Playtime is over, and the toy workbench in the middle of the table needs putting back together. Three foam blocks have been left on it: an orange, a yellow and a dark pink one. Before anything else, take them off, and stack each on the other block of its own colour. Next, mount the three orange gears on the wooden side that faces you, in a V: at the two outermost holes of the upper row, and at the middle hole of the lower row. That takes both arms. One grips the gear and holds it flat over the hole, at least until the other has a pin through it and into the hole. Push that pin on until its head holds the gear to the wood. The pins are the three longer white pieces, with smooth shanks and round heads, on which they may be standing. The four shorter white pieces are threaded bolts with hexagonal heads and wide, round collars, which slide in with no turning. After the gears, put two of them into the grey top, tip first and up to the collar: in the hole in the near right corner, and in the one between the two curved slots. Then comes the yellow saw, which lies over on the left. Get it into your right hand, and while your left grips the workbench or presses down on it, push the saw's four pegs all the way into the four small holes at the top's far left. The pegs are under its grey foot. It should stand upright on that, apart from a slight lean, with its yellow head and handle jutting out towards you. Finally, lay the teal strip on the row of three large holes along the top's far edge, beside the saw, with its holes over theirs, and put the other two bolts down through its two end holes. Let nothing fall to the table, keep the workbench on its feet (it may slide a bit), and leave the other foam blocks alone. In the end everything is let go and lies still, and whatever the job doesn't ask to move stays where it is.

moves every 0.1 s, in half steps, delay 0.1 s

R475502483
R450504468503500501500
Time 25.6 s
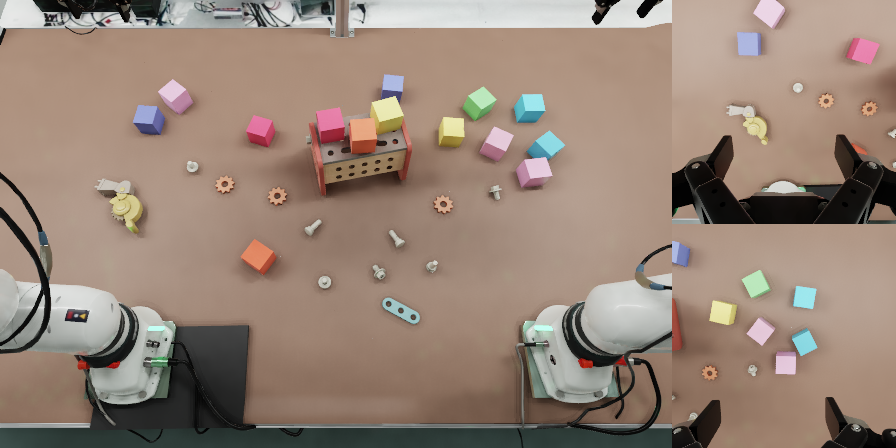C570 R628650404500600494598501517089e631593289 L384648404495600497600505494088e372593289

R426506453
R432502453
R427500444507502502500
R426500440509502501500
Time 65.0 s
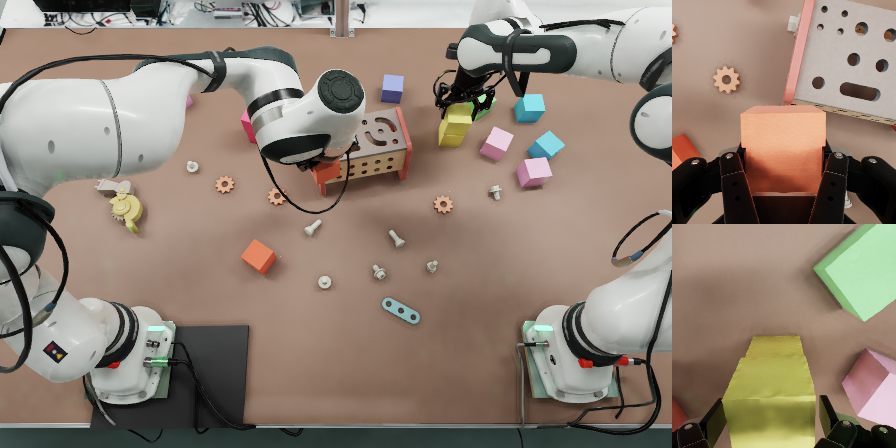C570 R579741412498597475600500491080e625621332 L484709359489597521590501543056e395598291

L420508427497478497490
L413514419499474496490
L428508433499480496490
L425510430499480496490
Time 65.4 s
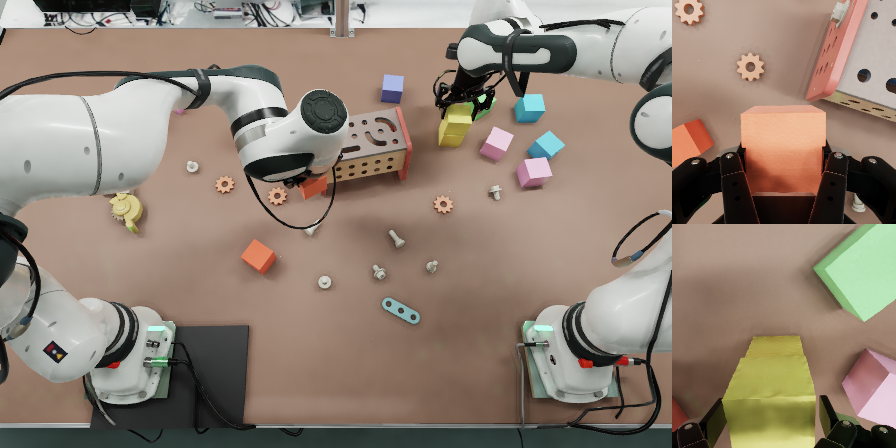C570 R579741412498597475600500491080e625621332 L476712351487597520586502551056e391595285

L422512429499478496490
L414518423499474496490
L428512435499478496490
L426514434499478496490
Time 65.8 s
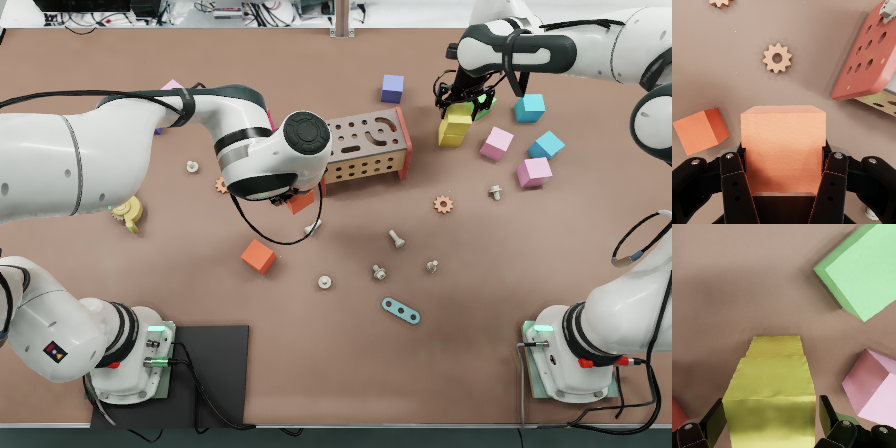C570 R579741412498597475600500491080e625621332 L469715344485597518581502559056e387593280

L425518432501478497490
L419526425501476497490
L432518438501480497490
L431522436501480496490
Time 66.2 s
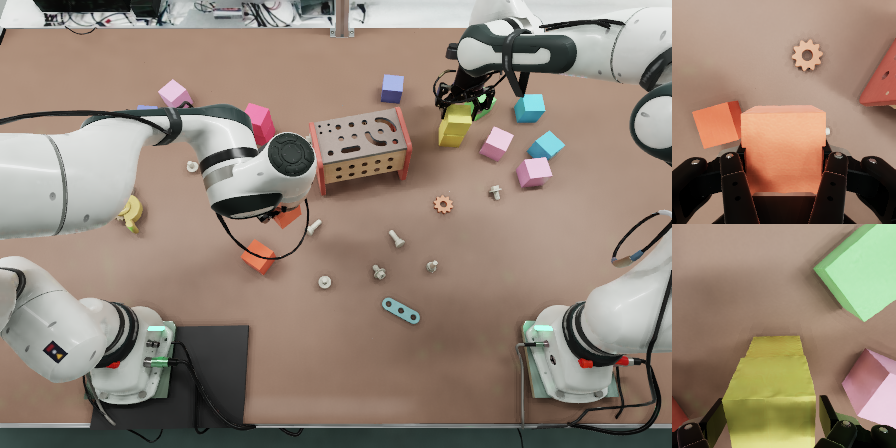C570 R579741412498597475600500491080e625621332 L460720335482597517574502567056e383592275

L429526437501478496490
L423536430501476497490
L435526443501482497490
L440526446501482497490
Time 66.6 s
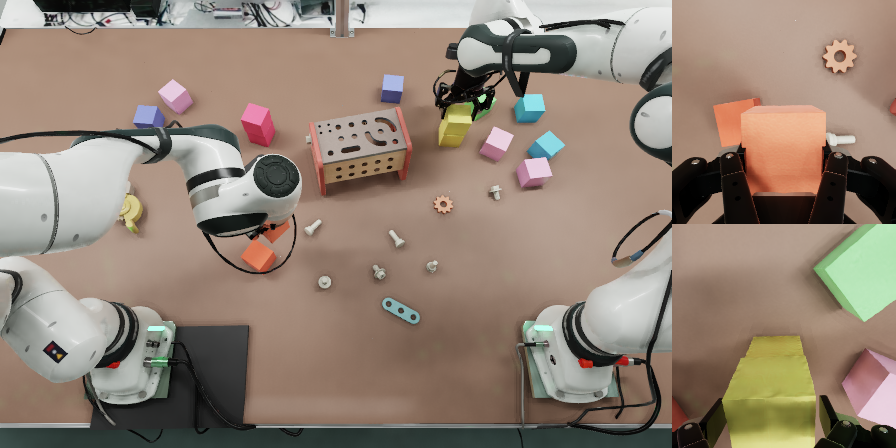C570 R579741412498597475600500491080e625621332 L453726328481597516568502573056e381591271

L446524450501484496490
L449524453501484496490
L450524457501486497490
L459514465501488497490
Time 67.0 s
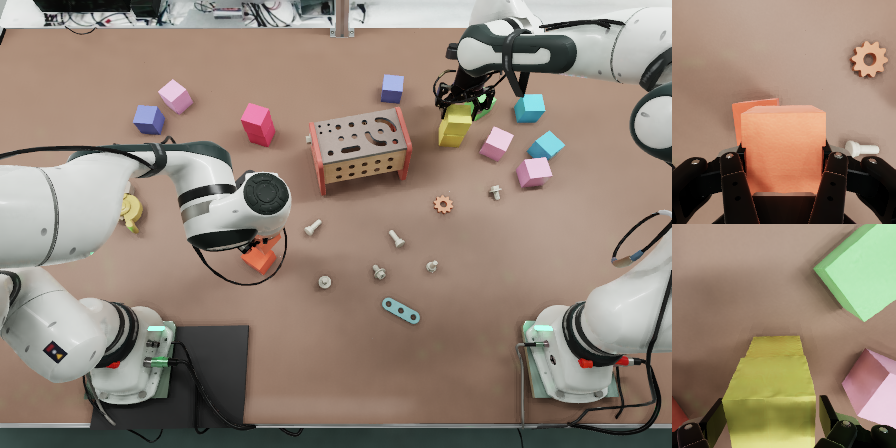C570 R579741412498597475600500491080e625621332 L449730324480597515564502577056e380591270

L466512473501490497490
L472510478503492497490
L473510481503494497490
L474512483501494497490
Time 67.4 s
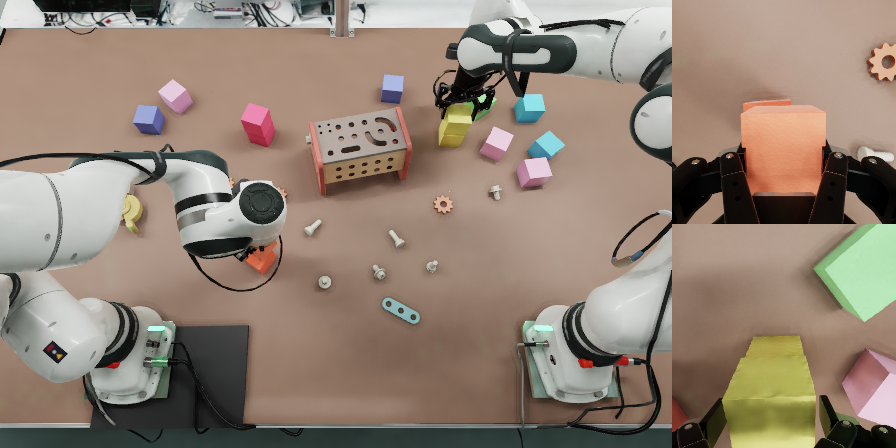C570 R579741412498597475600500491080e625621332 L446734321480597514561501579056e380591269

L474512485
L475514489
L475516489
L478514490
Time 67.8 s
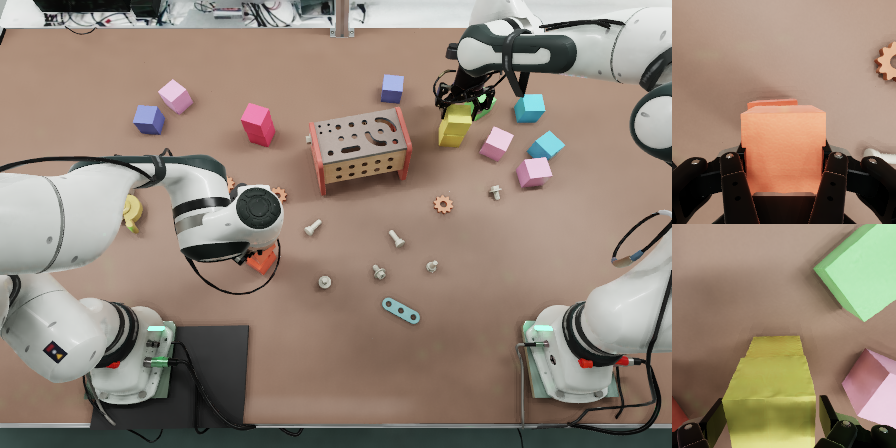C570 R579741412498597475600500491080e625621332 L445735320480597514560501580056e380591269

L479510492
L482508495
L482506497
L482504497
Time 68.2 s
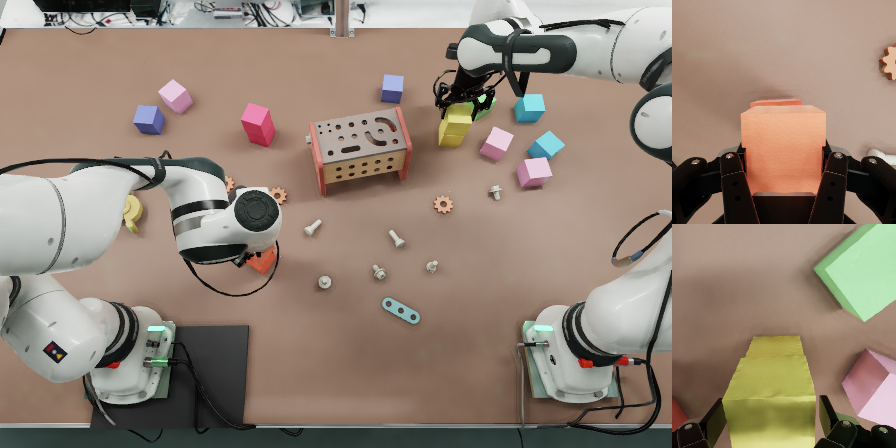C570 R579741412498597475600500491080e625621332 L445736319480597514560501580056e380591269

L482504497
L485504499
L487500500
L492496501
L496494501
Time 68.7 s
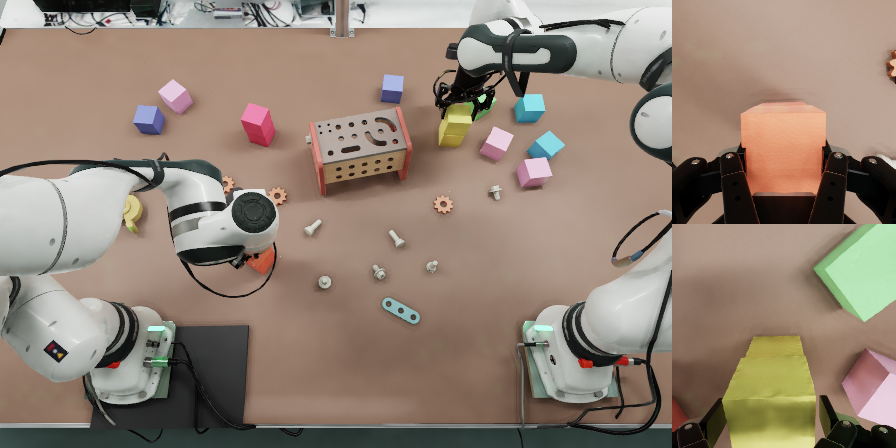C570 R579741412498597475600500491080e625621332 L443738319480597513559501580056e380591269

L499492503
L499492503
L498492501
L498494501
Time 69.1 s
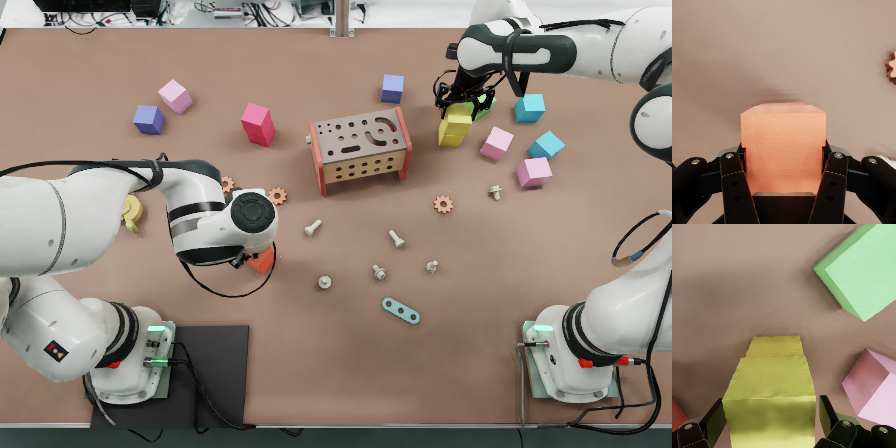C570 R579741412498597475600500491080e625621332 L443737319480597514559501580056e380591269

hold
hold
hold
hold
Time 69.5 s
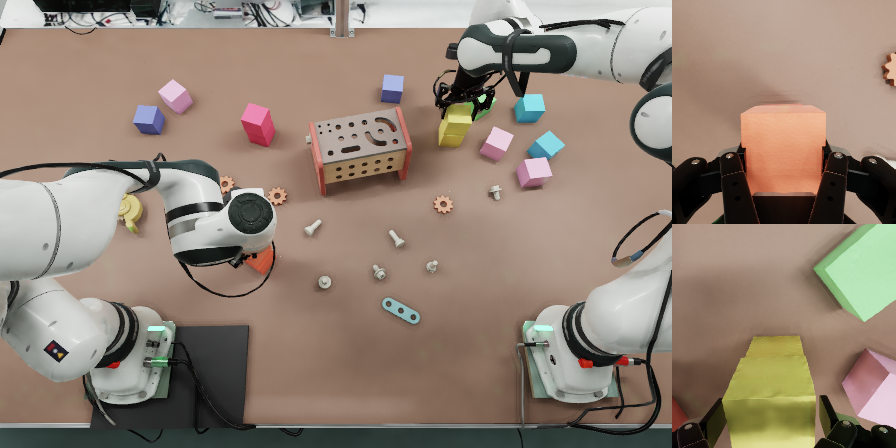C570 R579741412498597475600500491080e625621332 L442736319480597515559500580056e378591267

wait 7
L498470492
L494438489500502500490
L496450487500506500490
L496468489503508497490
L494496487501508497490
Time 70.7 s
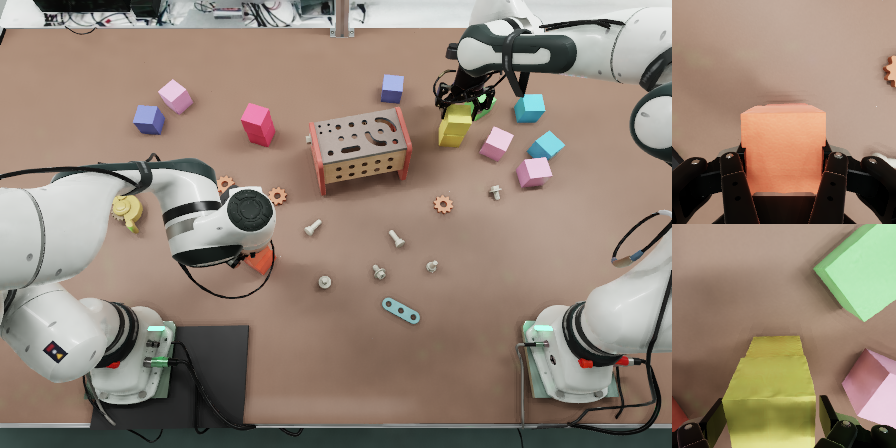C570 R579741412498597475600500491080e625621332 L442732318479597514559501581056e376591264

L491512486499506498490
L494520489
L503520495
L506522498
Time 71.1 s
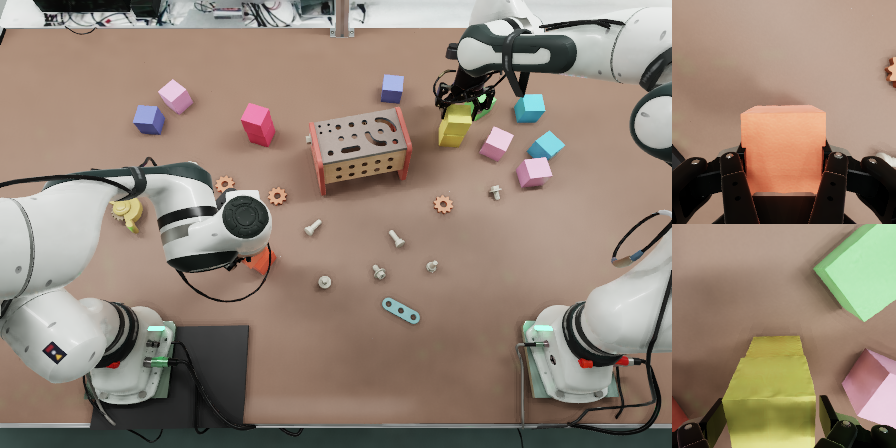C570 R579741412498597475600500491080e625621332 L440732316479597515560501580056e374591262

L508524499
L508528499
L509528501
L509524503
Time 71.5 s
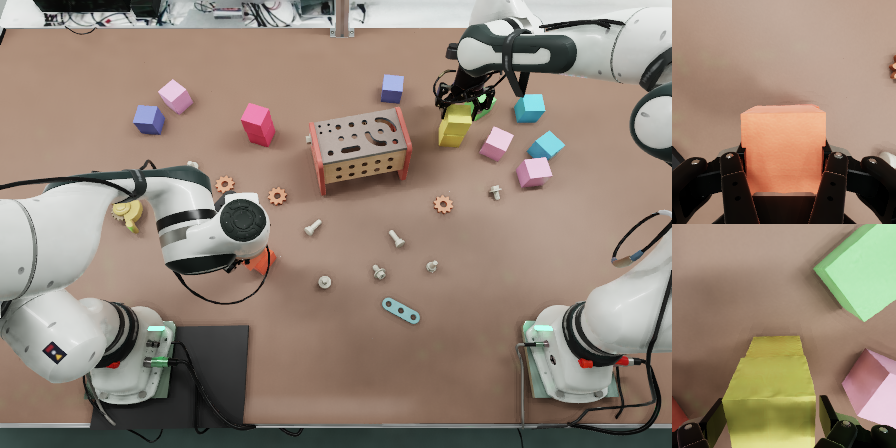C570 R579741412498597475600500491080e625621332 L440734315480597515561501579056e375591262

L510518505
L509514508
L509512508
L508512506
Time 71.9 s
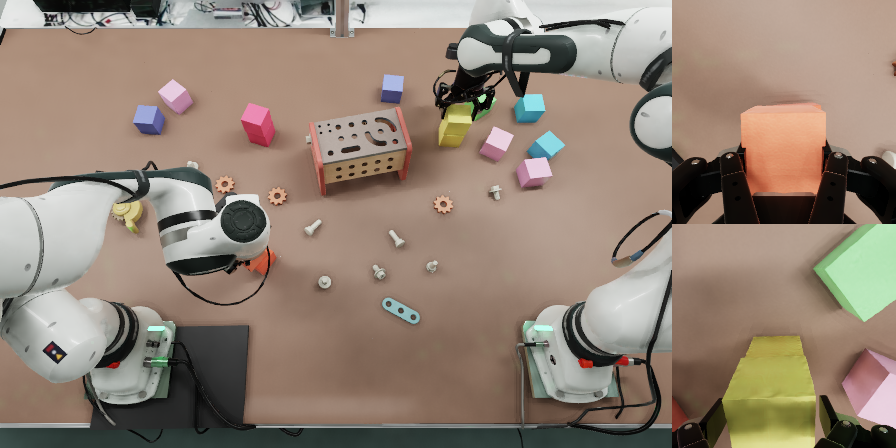C570 R579741412498597475600500491080e625621332 L440735316480597515562500579056e376591264

L505510503
L504506501
hold
L503496503
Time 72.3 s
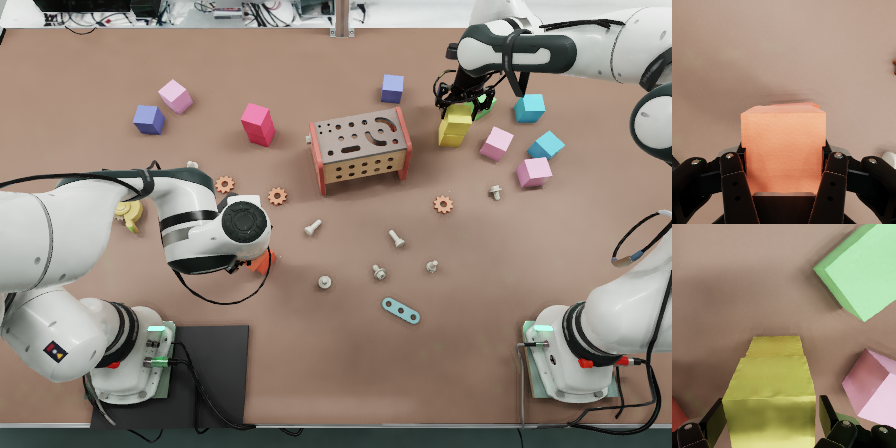C570 R579741412498597475600500491080e625621332 L441737316481597515562500579056e377591265

L503494503
L503494503
L501496502
hold
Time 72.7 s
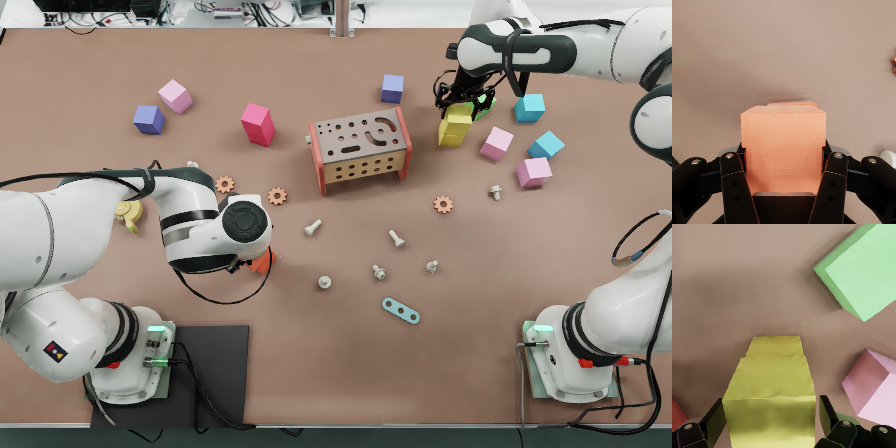C570 R579741412498597475600500491080e625621332 L441737316481597515562500579056e377591265

hold
L496498499
L496498499
L496498499
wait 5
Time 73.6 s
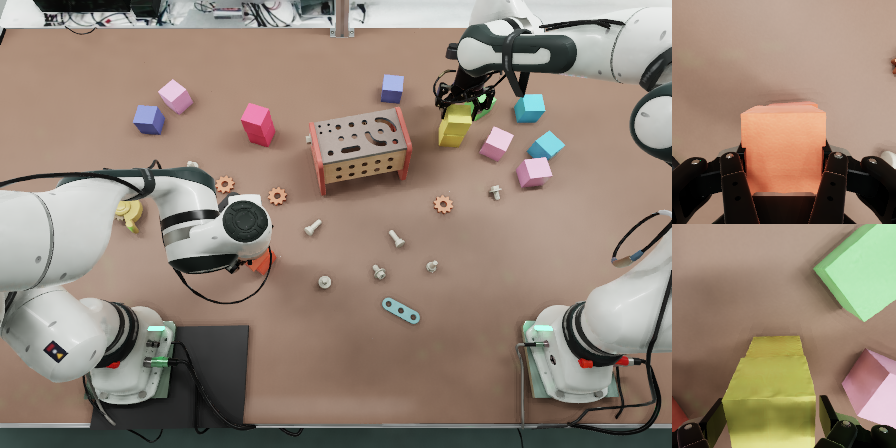C570 R579741412498597475600500491080e625621332 L441737316481597515562500579056e377591265

hold
L503500503
L506504506
L509506508
L513510508
L515514508
L517518507
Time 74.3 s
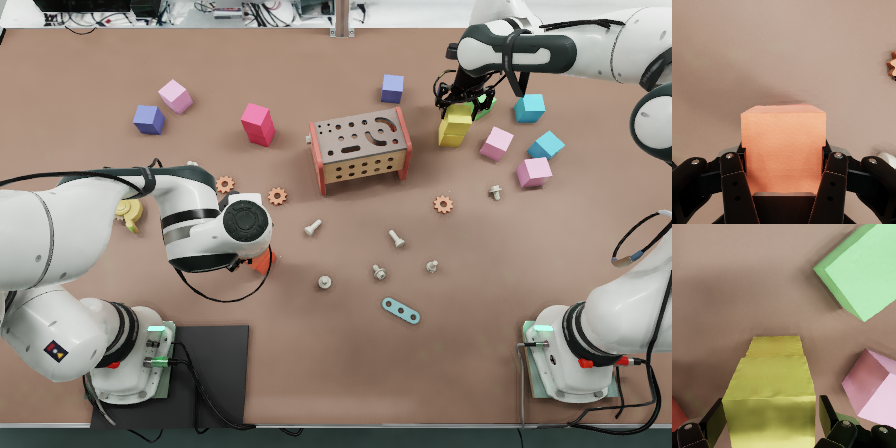C570 R579741412498597475600500491080e625621332 L441736317481597516562499578056e378591266

L516520503
L515522501
L514522498
L514520498
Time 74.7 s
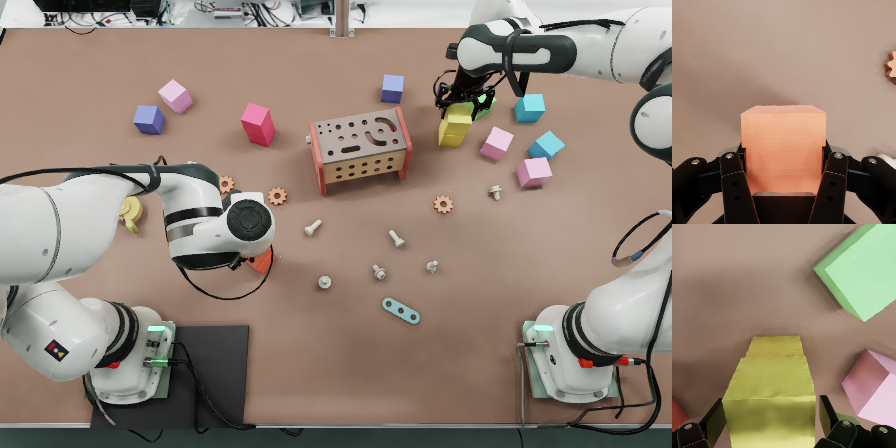C570 R579741412498597475600500491080e625621332 L442737318480597516562500579056e379591267

L512520498
L512520498
L512520498
L514520498
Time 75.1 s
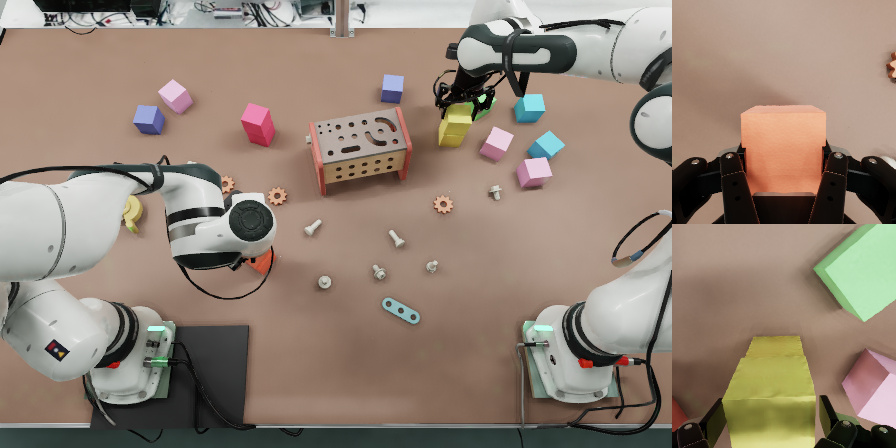C570 R579741412498597475600500491080e625621332 L441738318479596516562500579056e380591268

L514518498
L514516498
L514516498
L514514498
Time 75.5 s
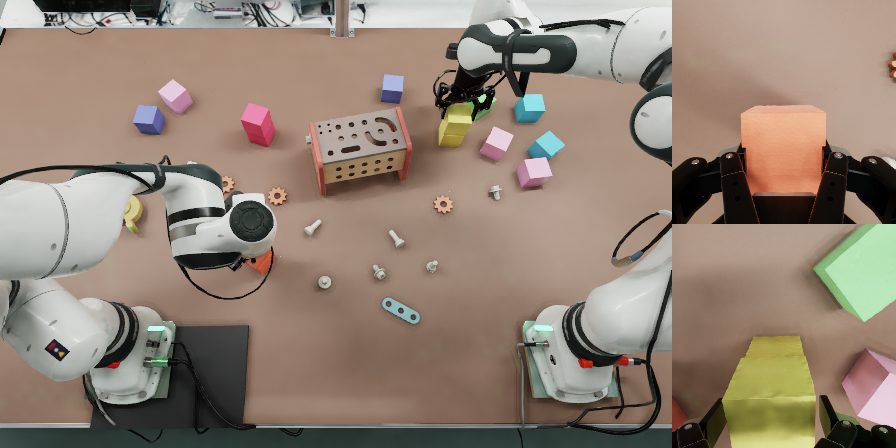C570 R579741412498597475600500491080e625621332 L442739318480597516562500579056e380591269

L512514498
L508510498
L504506499
hold
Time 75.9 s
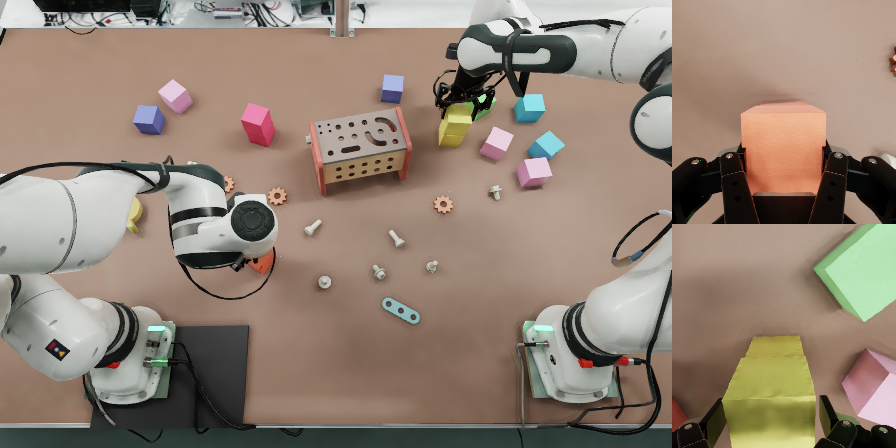C570 R579741412498597475600500491080e625621332 L443740318481597515562500579056e382591271

hold
hold
hold
L500498500500500500525
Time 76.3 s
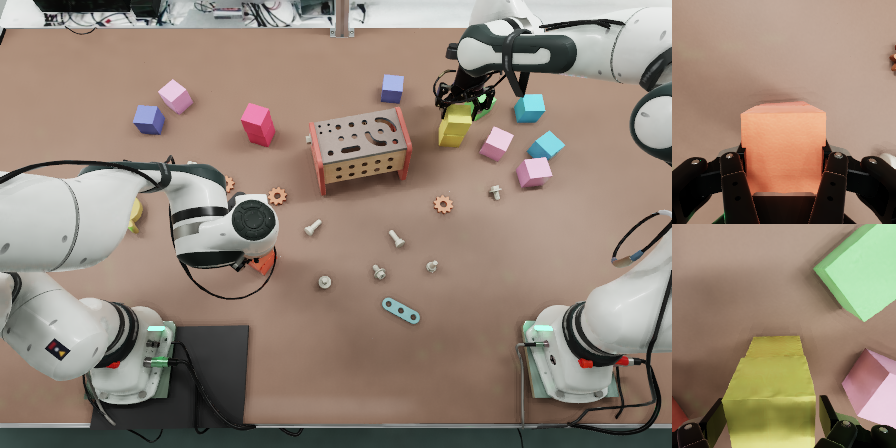C570 R579741412498597475600500491080e625621332 L443741318481597515562500579056e382591271

L498498501500500500525
L498498501500500500525
L498498501500500500518
L498498501500500500506
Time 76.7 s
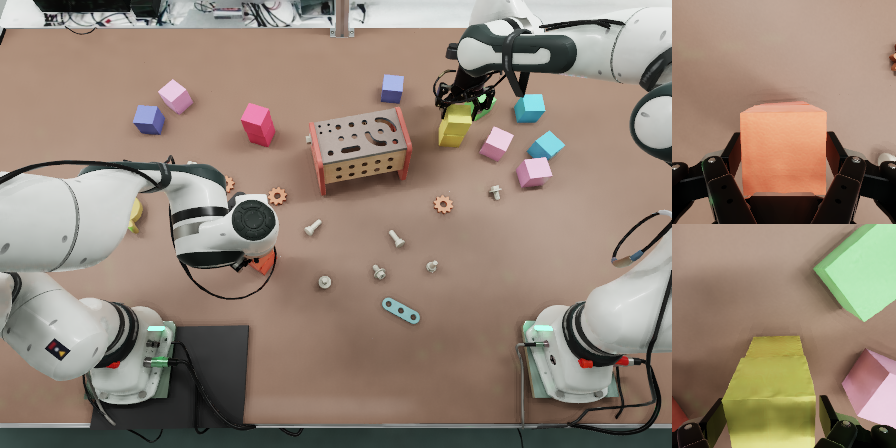C570 R579741412498597475600500491080e625621332 L443741318481597515562500579077e382591271

hold
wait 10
R499466496 L504464501500504500500
R499432492 L513430500501506497500
R496410474500504500480 L535422499503518495500
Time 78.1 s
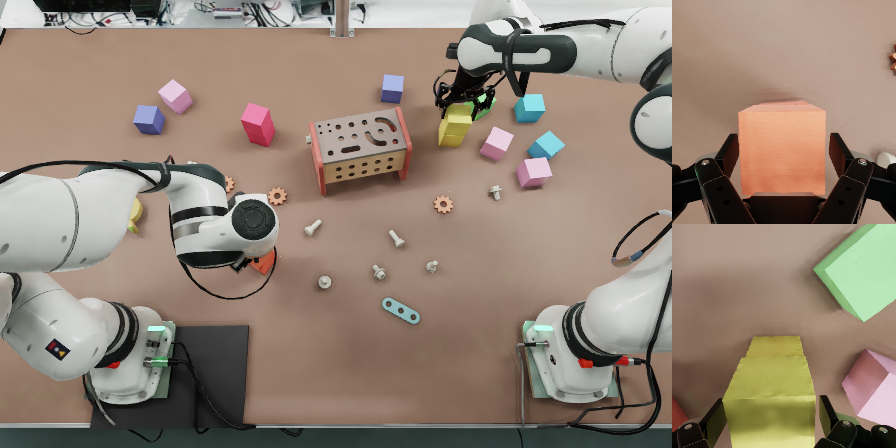C570 R579740413498597475600500491080e625620331 L444740318481597514562500579080e381591270

R491398452497506499480 L556422499506528492500
R483406436496508499481 L563438494505532490500
R479420416494514500500 L566462491503532491500
R476434407492516501500 L570482490501532491500
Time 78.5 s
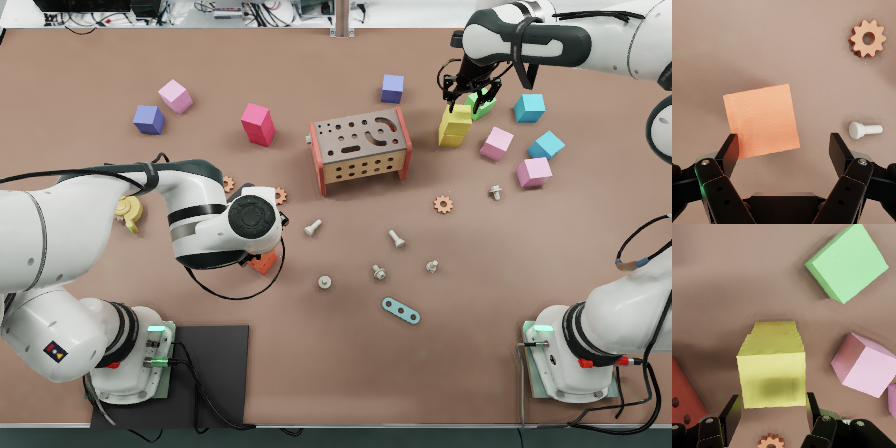C570 R578726408500597477599497490060e625612324 L453729319489597520572494569080e377591264

R477442398491518499500 L575494492501534491500
R482456418492514501500 L561502493502528493500
R478454419494516500500 L566508495502528493500
R473450418493520498500 L573512497504532492500
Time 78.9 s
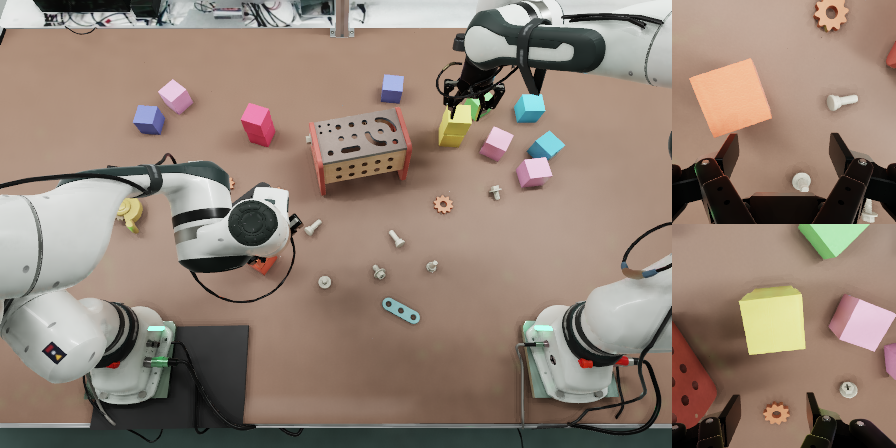C570 R576720398501597475599495485060e624606316 L460727319496597523579489560080e377591264

R469444411491522499500 L582514501504536492500
R473452425493518498500 L569516499503528495500
R469448424493520498500 L570518502503528495500
R464446421492524496500 L574520508504530494500
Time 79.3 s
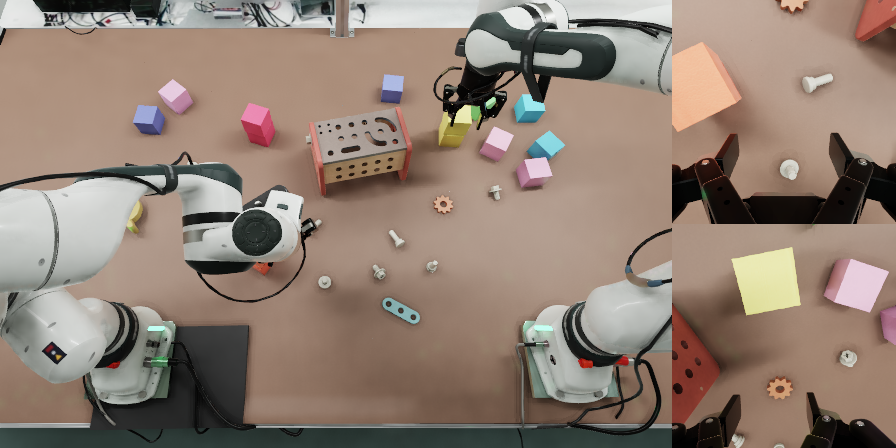C570 R574713388501596473597492477060e624601307 L470727319505596527587483546080e381591268

R458442415491528497500 L583520511506532494500
R463450430493522498500 L570518509504524494500
R453450440492526494500 L580522512504526494500
R444450445489532493500 L589524515508530493500
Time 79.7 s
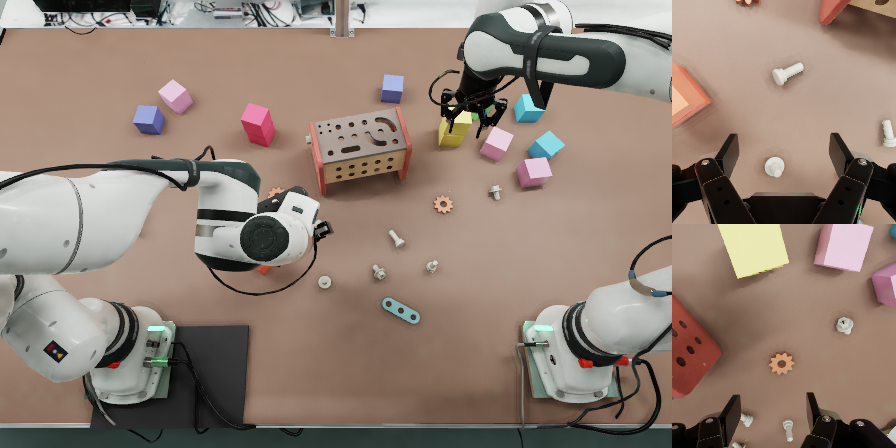C570 R570707378502595470594488467060e623598301 L479728321512594531593478531080e385592274

R442454451489532493500 L589524515508528491500
R452464467491524497500 L596528517508530491500
R463472483494514500500 L602532522510532491500
R474480490493508504500 L594530524508530493500
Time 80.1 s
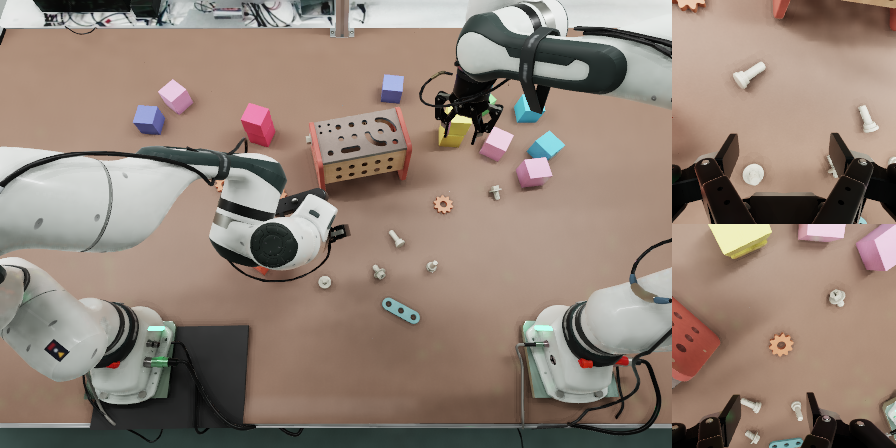C570 R566703373503595468588482456060e622597299 L490729323521591535595473513080e391595282

R477482493493506504500 L599532527510530492500
R477482493494506506500 L603532525512532492500
R477482495496506506500 L595530522512528492500
R480486498495504504500 L599532520515530493500
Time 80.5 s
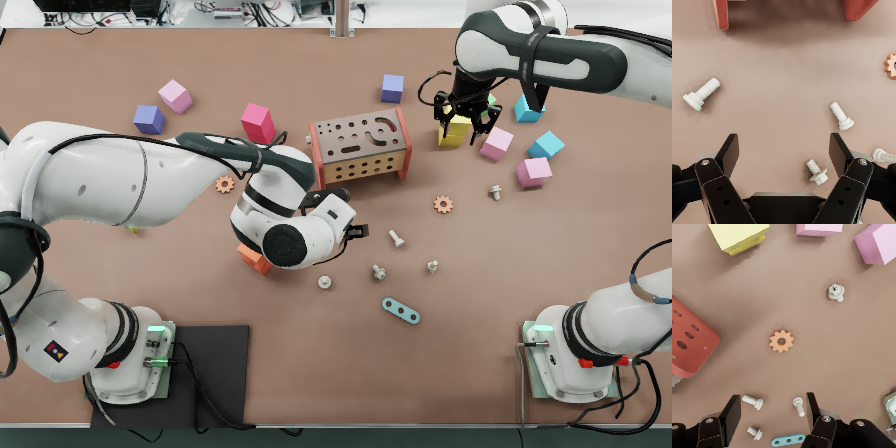C570 R564702373502594467588482455060e622597299 L502731328530587538595470495080e398599290

R487492498 L604532521517532493500
R491498499 L595530520515528493500
R494502500 L600532522517528493500
R494506502 L603532525519530494500
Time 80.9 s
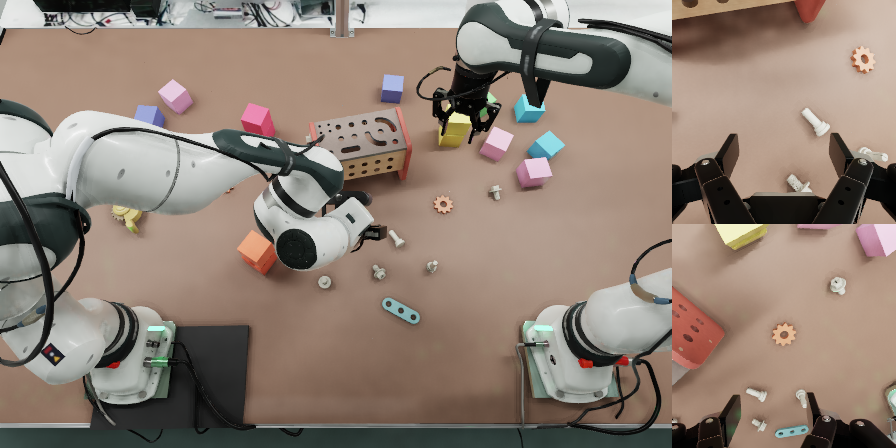C570 R563700372501594466587483454060e622597299 L513733331538583541592468479080e404603296

R496506501 L594532524519526494500
R497506503 L597534527521526493500
R499504503 L600536531523528494500
L592534531523524494500
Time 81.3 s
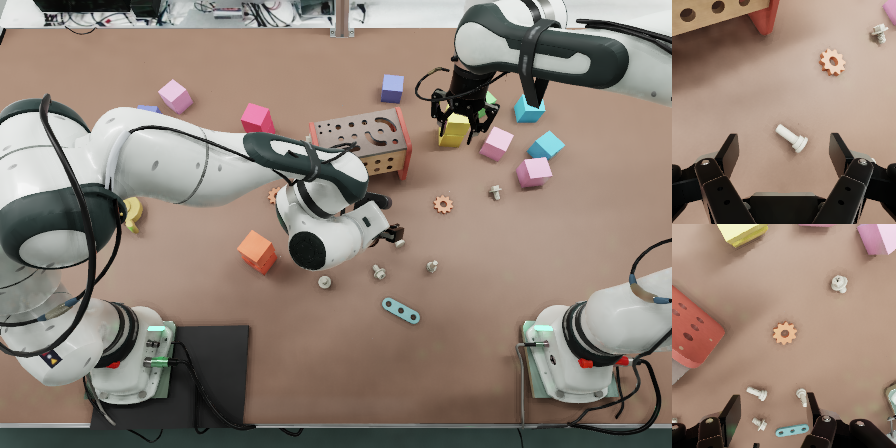C570 R562701372501594465587482455060e621597299 L526735335548576543586470459080e411610301

L595536534523524494500
L597540540526524496500
L593538539526522496500
L596542544526522496500
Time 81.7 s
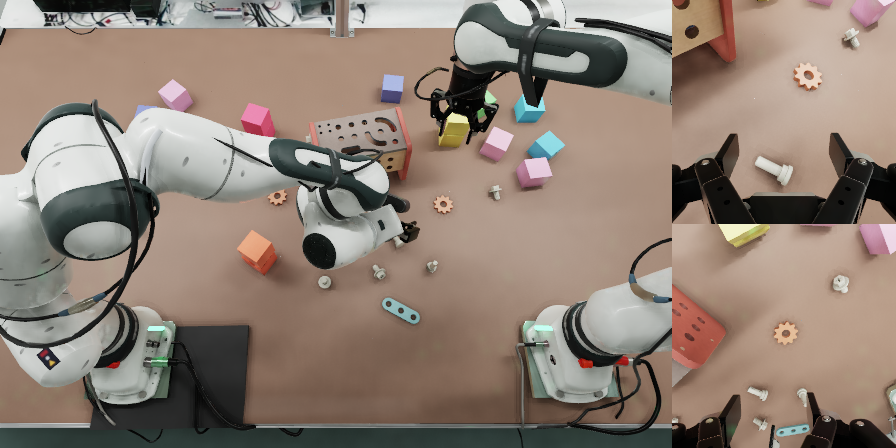C570 R562701372500594465587482455060e621597300 L536737339554570546580474446080e417616305

L597544546528522495500
L595546547528522495500
L596548551530522496500
L594550551531522498500
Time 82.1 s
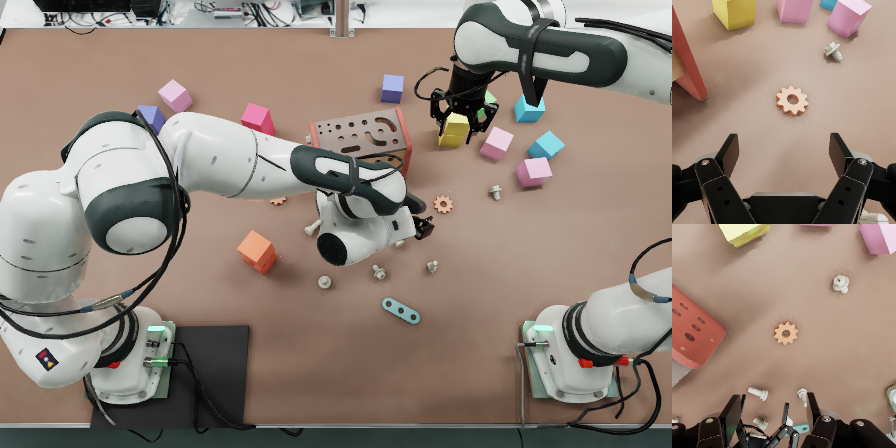C570 R562701372500594465587482455060e621597300 L550740346562561548571481432080e424627309

L592548550529520499500
L571542538523516499500
L563538532521512500500
L554534529519512500500
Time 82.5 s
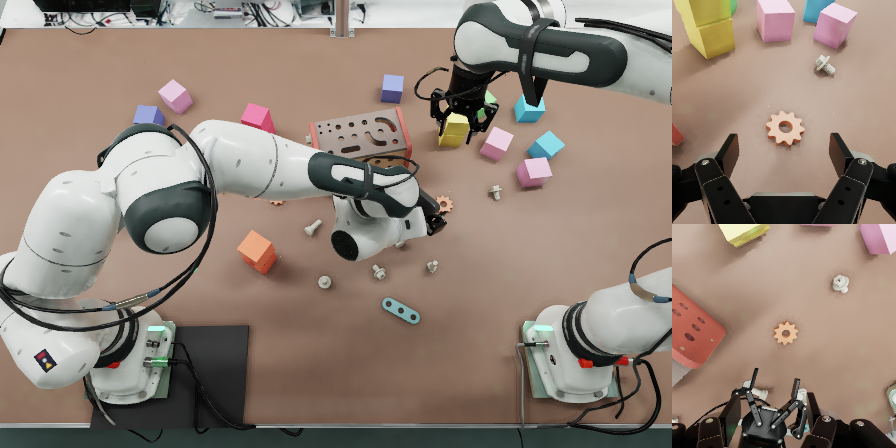C570 R562701372500594465587482455060e621597300 L559743352566556550566488426080e429635311

L550530526519510500500
L545528523516510499500
L538530519515508499500
L533530517513506500500
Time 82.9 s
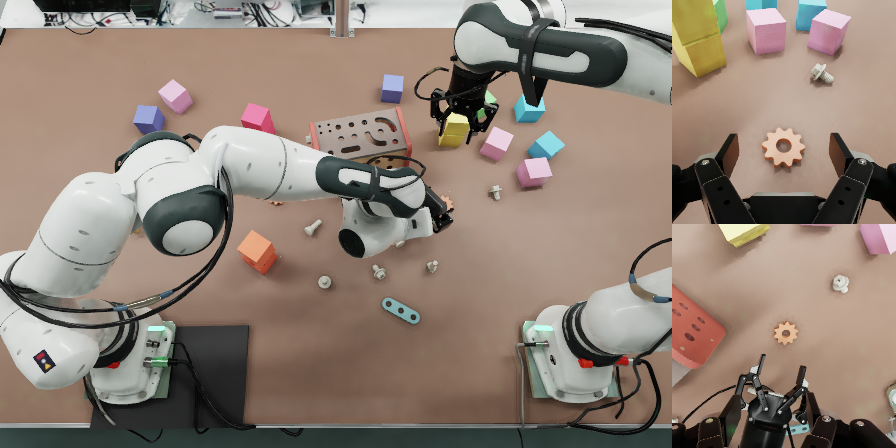C570 R562701372500594465587482455060e621597300 L565745355569551551562494422080e432642312

L528528516513506500500
L528528514513506500500
L525526513513506500500
L525526511511504501500
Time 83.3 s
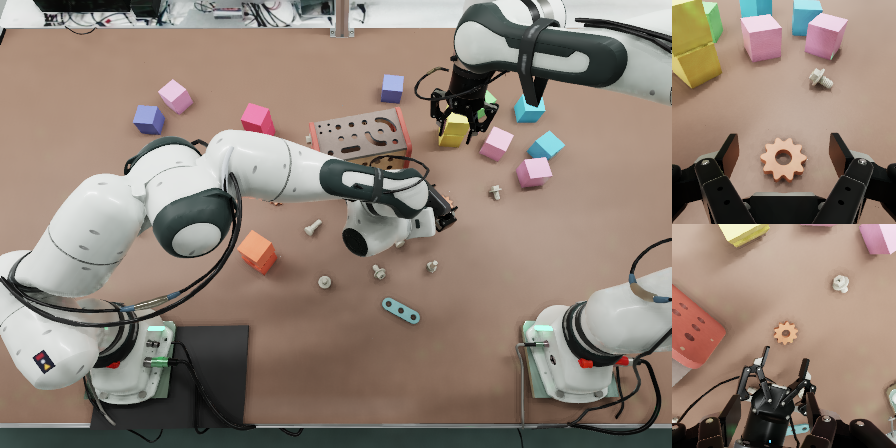C570 R562701372500594465587482455060e621597300 L568746357571549551560497420080e434646312

L520526508508504499500
L515524506506502500500
L510524505
L508522504
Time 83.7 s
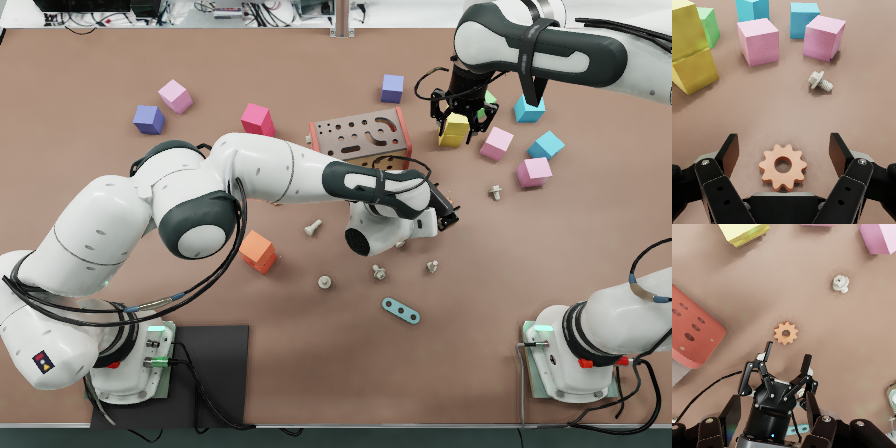C570 R562701372500594465587482455060e621597300 L570746358571548551559498419080e434648312

L507522502
L505522503
L505520503
L505516503
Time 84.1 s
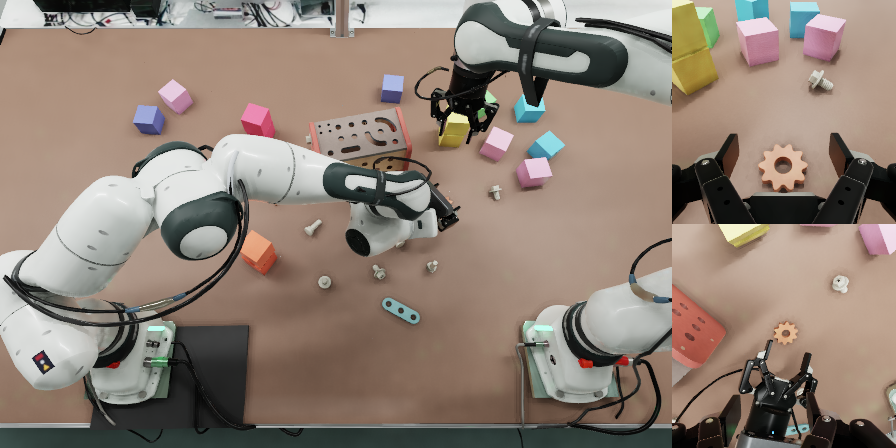C570 R562701372500594465587482455060e621597300 L570748358571548552559499419080e435649312

L503508501
hold
L501494502
L498492501
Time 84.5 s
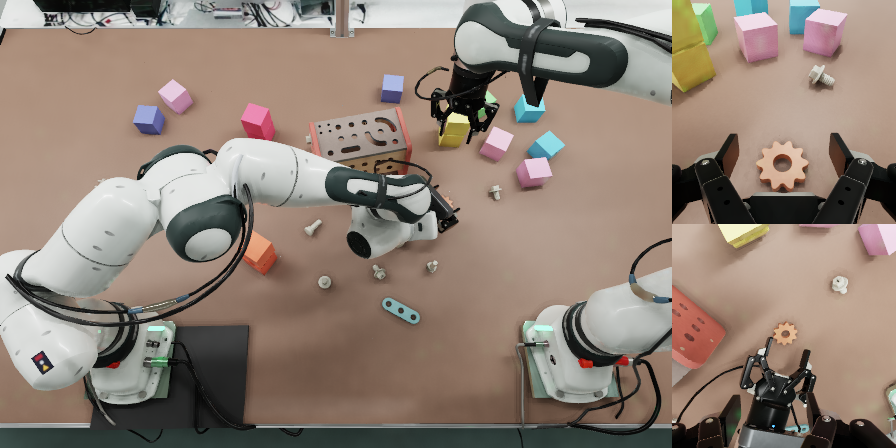C570 R563701372501594465587482455060e621597300 L571750358571547552559500419080e436651312

L497494499
L497498497
L495498497
L495498497
L495498497
L495498497
L495498497
L495498497
L495498497
L495498497
L497498499
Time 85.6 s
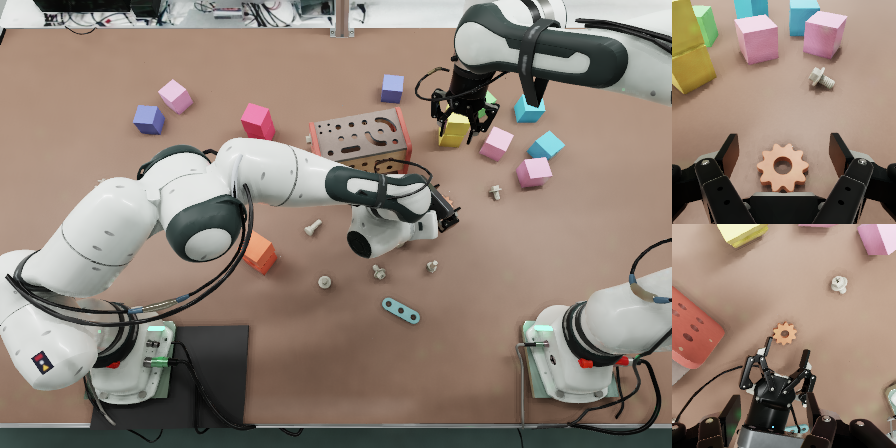C570 R563701372501594465587482455060e621597299 L571749358571547552559500419080e436651312

hold
hold
hold
hold
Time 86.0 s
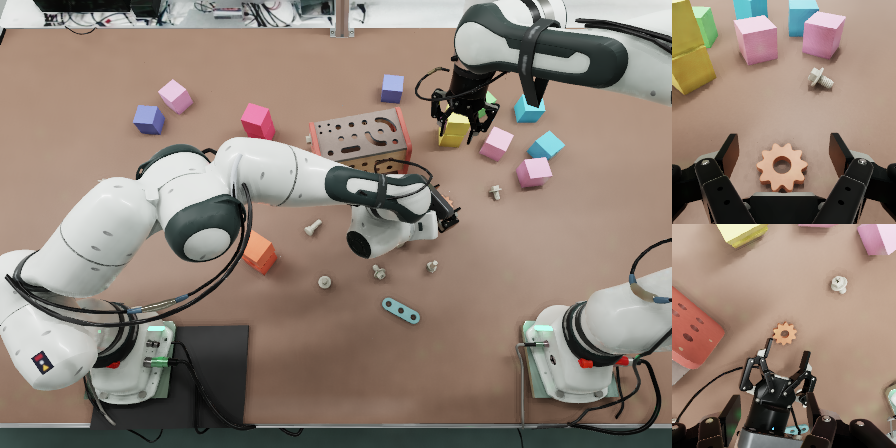C570 R563701372501594465587482455060e621597299 L570749358571547552559500419080e435651312

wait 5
L500518500
L503532501
L503544503
L506540504
L508540506
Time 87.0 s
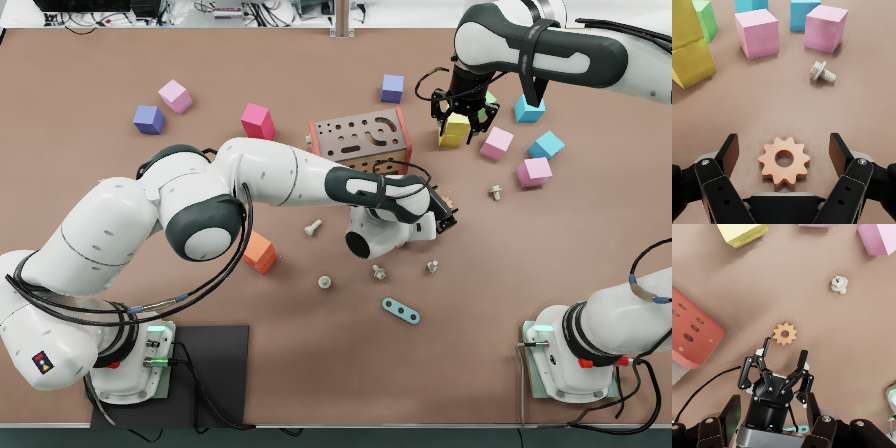C570 R563701372501594465587482455060e621597299 L569752358571548551558501419080e435651313

L513534506
L515528508
L518526509
L518522509
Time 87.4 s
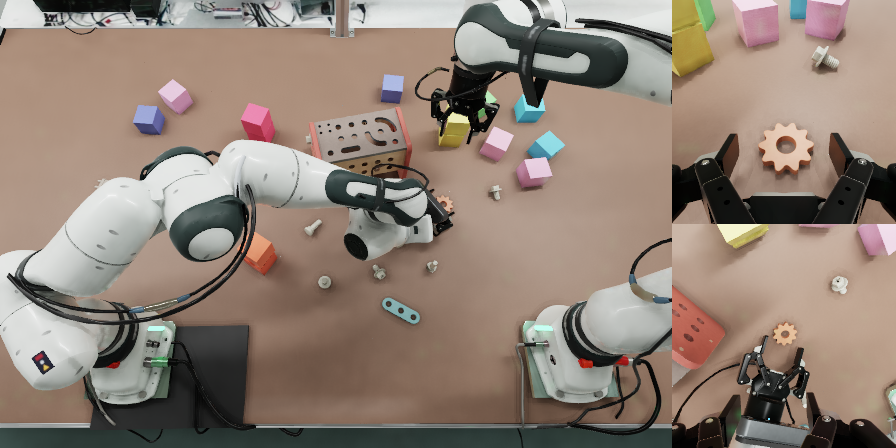C570 R563701372501594465587482455060e621597299 L568756358570549551558501419080e436653313

L520520508500498494500
L519516506500498494500
L519516506500498494500
L518514505500498494500
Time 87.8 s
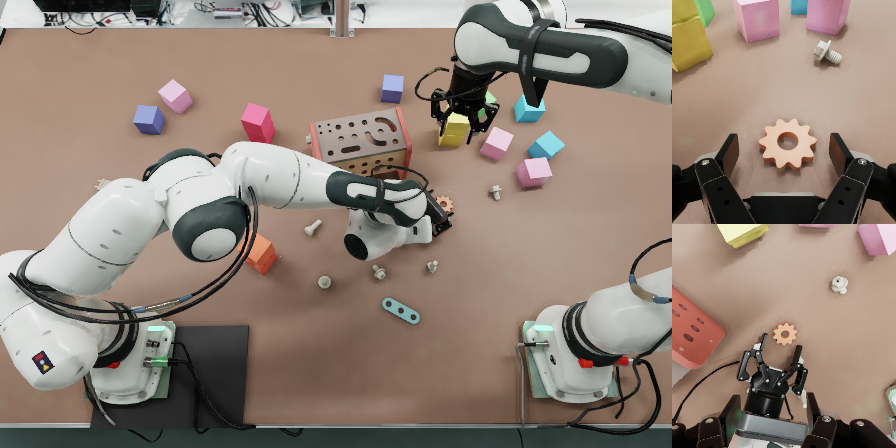C570 R563701372501594465587482455060e621597299 L568758358570549551558502419080e436655313

L518514505500498494500
L518514505500498494500
L518512505500498494500
L518512505500498494500
